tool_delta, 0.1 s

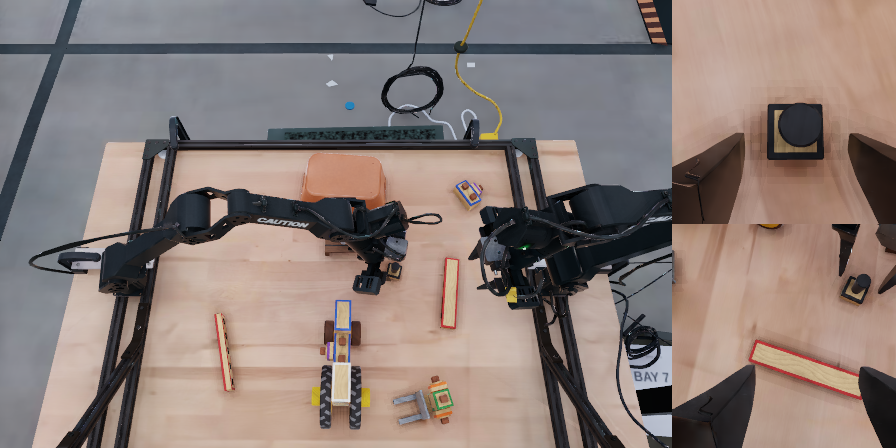R 251 816 266, -46 88 -7, -16 0 99, 53. L 106 988 334, 48 87 -13, -27 1 -96, 53. Camera 1021, -1 91 41, 100 1 0

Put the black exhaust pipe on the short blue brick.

R500500500500500500501 L497505447498498489501
